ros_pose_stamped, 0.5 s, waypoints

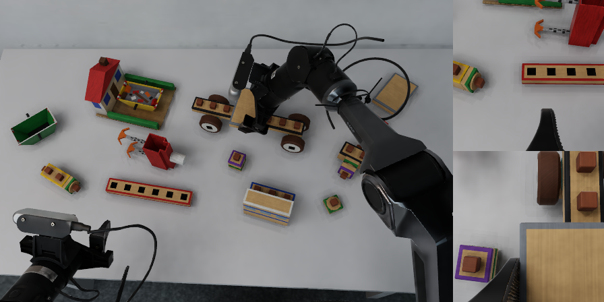R 446 -7 94, 12 47 -87, 97 -26 0, 95. L 171 274 172, 75 -11 -65, -17 -99 -2, 56. Camera 1 -6 849, 41 6 -91, 1 -100 -6
right_pose: {position: {x: 0.4461, y: -0.0069, z: 0.0936}, orientation: {x: -0.768, y: -0.590, z: -0.198, w: 0.153}}
right_gripper: {position: 0.0951}
left_pose: {position: {x: 0.1714, y: 0.2739, z: 0.1722}, orientation: {x: 0.905, y: -0.082, z: 0.416, w: 0.025}}
left_gripper: {position: 0.0561}

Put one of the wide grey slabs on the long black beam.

right_pose: {position: {x: 0.4484, y: -0.0055, z: 0.0961}, orientation: {x: -0.768, y: -0.588, z: -0.208, w: 0.149}}
right_gripper: {position: 0.0538}
left_pose: {position: {x: 0.1714, y: 0.2738, z: 0.1722}, orientation: {x: 0.905, y: -0.083, z: 0.416, w: 0.026}}
left_gripper: {position: 0.0567}
